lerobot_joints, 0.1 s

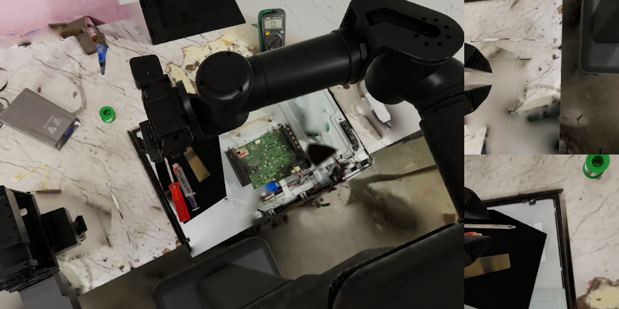R joints -91 -13 102 -95 -175 4 -76, 380 66 78, 0 0 -100, -6 -100 0, 20. L joints -102 82 -105 -129 -13 -41 -80, 281 280 130, 2 1 -100, -3 100 1, 14. Camera 206 134 713, 18 -30 -94, -40 -89 21
{"right_j1.pos": -90.8, "right_j2.pos": -12.8, "right_j3.pos": 102.3, "right_j4.pos": -95.2, "right_j5.pos": -175.0, "right_j6.pos": 3.8, "right_j7.pos": -75.7, "right_grip.pos": 21, "left_j1.pos": -101.5, "left_j2.pos": 82.4, "left_j3.pos": -105.0, "left_j4.pos": -129.0, "left_j5.pos": -13.1, "left_j6.pos": -41.1, "left_j7.pos": -79.7, "left_grip.pos": 15}

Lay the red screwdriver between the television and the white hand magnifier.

{"right_j1.pos": -88.3, "right_j2.pos": -12.8, "right_j3.pos": 100.3, "right_j4.pos": -94.5, "right_j5.pos": -173.1, "right_j6.pos": 4.0, "right_j7.pos": -77.4, "right_grip.pos": 21, "left_j1.pos": -101.5, "left_j2.pos": 82.4, "left_j3.pos": -105.0, "left_j4.pos": -129.0, "left_j5.pos": -13.1, "left_j6.pos": -41.1, "left_j7.pos": -79.7, "left_grip.pos": 16}
